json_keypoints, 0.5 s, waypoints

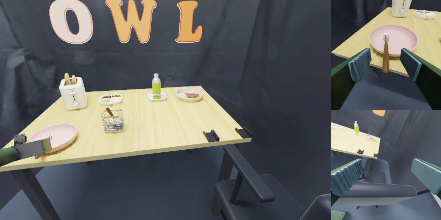R 341 -468 303, 94 1 -34, 13 -94 32, 86. L 563 509 84, 75 39 -53, 47 -89 0, 55. Base. Camera 130 1 486, 88 3 -48, 3 -100 0
{"right": {"points": [228.1, -469.1, 343.4, 334.4, -417.9, 286.1, 347.7, -517.5, 319.6]}, "left": {"points": [472.7, 461.9, 147.4, 580.3, 476.1, 84.1, 545.6, 542.2, 83.8]}, "base": [0.0, 0.0, 0.000]}

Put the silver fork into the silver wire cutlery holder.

{"right": {"points": [228.2, -468.9, 343.5, 334.5, -417.7, 286.0, 347.8, -517.4, 319.7]}, "left": {"points": [476.5, 463.7, 133.6, 581.2, 483.1, 70.5, 553.5, 537.0, 70.2]}, "base": [0.0, 0.0, -0.001]}
